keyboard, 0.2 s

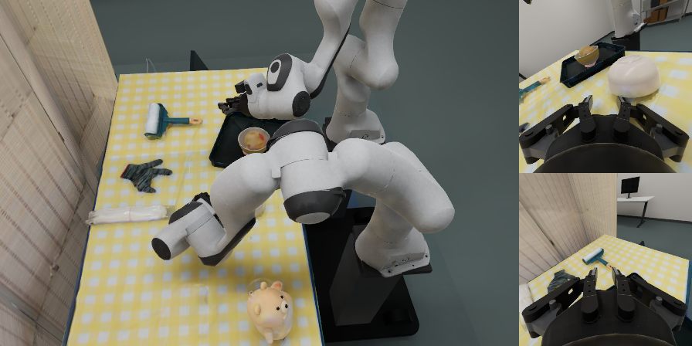R -108 894 989, -67 49 55, 68 11 73, 30. L -127 1114 748, 41 48 78, 74 33 -59, 50. Camera 1142, 0 79 62, 100 0 0

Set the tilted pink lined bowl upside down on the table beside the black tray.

L> a3 s7 k1 j1
